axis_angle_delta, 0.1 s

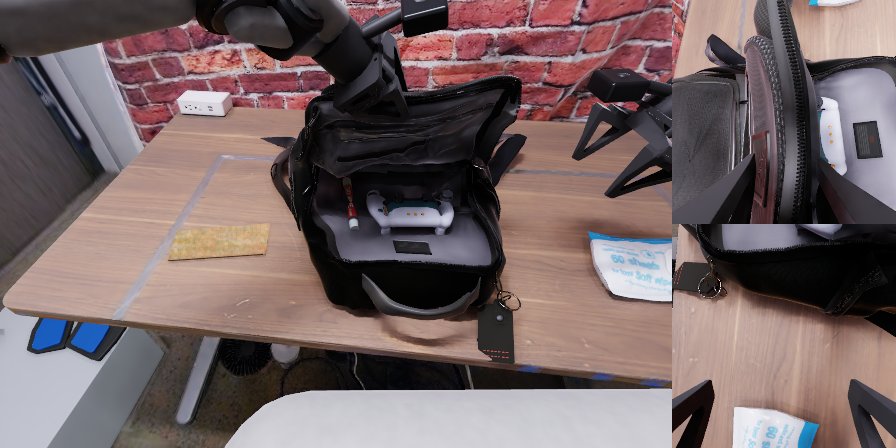R 439 -302 207, 0 41 -91, 100 -1 -1, 84. L 480 -24 285, 24 -69 -68, -93 4 -37, 35. Base. Camera 64 61 484, 70 0 -71, 0 -100 0

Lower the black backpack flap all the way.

right position: 0.0 0.0 0.0; rotation: -0.31 0.82 0.47 0.1; gripper: 8.4
left position: -1.0 -0.3 -0.6; rotation: 0.51 -0.83 0.24 1.8; gripper: 3.7
base: 0.0 0.0 0.0
